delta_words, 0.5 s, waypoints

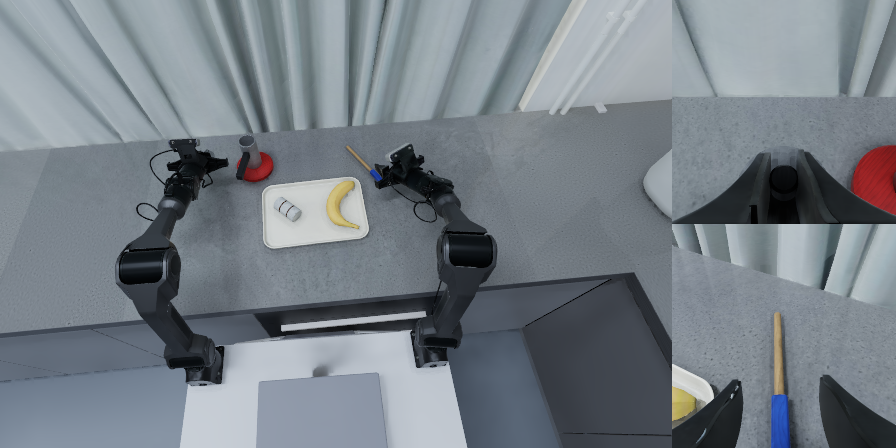R 134 821 672, -51 41 75, 82 -2 57, 43. L -393 800 692, -8 46 88, 100 1 9, 15. Camera 917, -1 87 50, 100 1 0

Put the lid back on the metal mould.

R near 1 tipaway 0 open 1 L right 68 up 49 away 20 tipnear 1 cw 8 close 15
